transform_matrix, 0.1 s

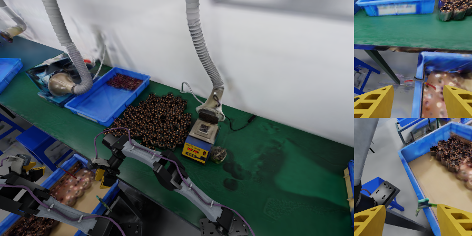R 180 303 128, -67 61 -42, 74 59 -32, 55. L 282 639 113, 79 -32 -53, -40 -91 -5, 55. Camera -116 -43 855, 67 -2 -74, -5 -100 -2
right matrix: -0.054 0.738 -0.673 0.180 0.524 0.594 0.610 0.303 0.850 -0.320 -0.419 0.128; gripper: 0.055
left matrix: 0.465 -0.402 0.789 0.282 -0.249 -0.914 -0.319 0.639 0.850 -0.048 -0.525 0.113; gripper: 0.055

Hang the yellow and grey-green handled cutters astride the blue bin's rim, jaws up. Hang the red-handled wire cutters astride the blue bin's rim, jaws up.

right matrix: -0.045 0.736 -0.675 0.180 0.534 0.589 0.606 0.304 0.844 -0.333 -0.420 0.119
left matrix: 0.470 -0.402 0.786 0.282 -0.239 -0.915 -0.325 0.638 0.850 -0.035 -0.526 0.109; gripper: 0.056
